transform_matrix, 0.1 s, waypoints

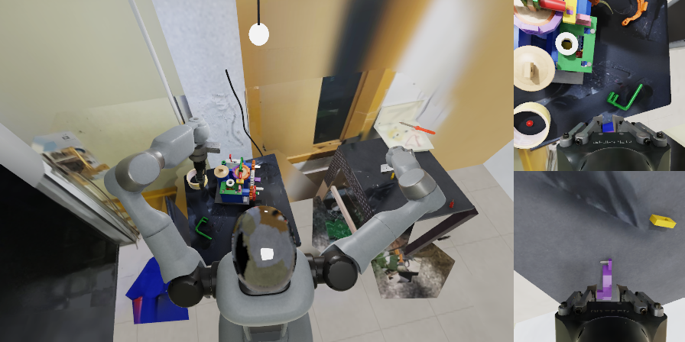R 413 -788 64, -9 -59 -80, 95 -29 10, 30. L 437 229 196, -26 9 -96, -96 2 26, 16. Camera -173 16 1247, 54 -3 -84, -8 -100 -2
right matrix: 0.287 0.953 -0.095 0.413 0.755 -0.286 -0.590 -0.788 -0.590 0.098 -0.802 0.064; gripper: 0.030
left matrix: -0.039 -0.965 -0.261 0.437 -0.996 0.018 0.085 0.229 -0.078 0.263 -0.962 0.196; gripper: 0.016

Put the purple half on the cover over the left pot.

right matrix: 0.284 0.954 -0.098 0.411 0.751 -0.285 -0.596 -0.806 -0.597 0.095 -0.797 0.042
left matrix: -0.040 -0.966 -0.257 0.437 -0.996 0.018 0.087 0.229 -0.079 0.259 -0.963 0.196; gripper: 0.017
